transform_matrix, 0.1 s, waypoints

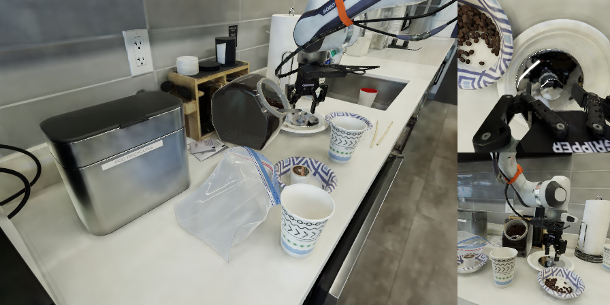R 710 -48 47, -3 0 -100, 34 94 -1, 69. Camera 84 562 408, 75 -38 -54, -45 -89 1
matrix: -0.939 0.343 -0.029 0.710 0.343 0.939 0.001 -0.048 0.027 -0.009 -1.000 0.047; gripper: 0.069

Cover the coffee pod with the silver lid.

matrix: -0.939 0.343 -0.001 0.714 0.343 0.939 -0.005 -0.047 -0.001 -0.005 -1.000 0.044; gripper: 0.065
